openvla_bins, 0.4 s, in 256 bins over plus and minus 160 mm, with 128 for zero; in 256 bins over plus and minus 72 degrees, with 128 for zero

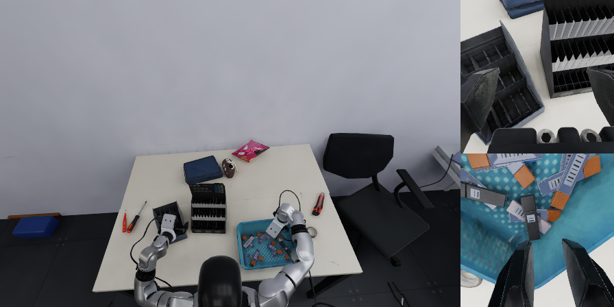R 226 350 1012, -4 65 76, -78 -50 38, 29. L -234 304 956, 18 -30 94, 98 11 -16, 84. Camera 1077, -3 -66 -75

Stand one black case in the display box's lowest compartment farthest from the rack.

131 127 129 127 128 124 86 128 128 128 128 128 128 255
